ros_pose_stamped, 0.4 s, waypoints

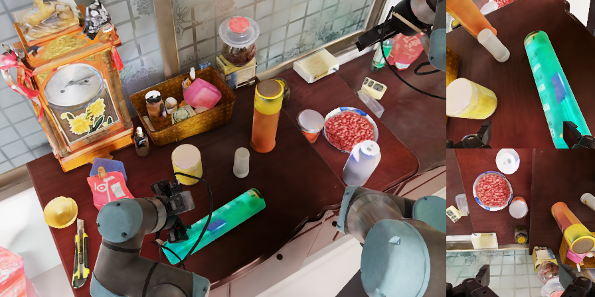R 379 -413 422, 47 1 -88, 1 100 2, 87. L 345 121 137, 26 -47 -85, -92 14 -36, 88. Camera -98 252 1118, 47 -27 -84, -49 -87 0
right_pose: {position: {x: 0.3785, y: -0.4132, z: 0.4219}, orientation: {x: 0.007, y: 0.970, z: 0.009, w: 0.244}}
right_gripper: {position: 0.0872}
left_pose: {position: {x: 0.3447, y: 0.1210, z: 0.1370}, orientation: {x: 0.596, y: -0.754, z: 0.274, w: 0.046}}
left_gripper: {position: 0.0876}

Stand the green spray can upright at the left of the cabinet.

left_pose: {position: {x: 0.2979, y: 0.1044, z: 0.1033}, orientation: {x: 0.675, y: -0.678, z: 0.261, w: 0.127}}
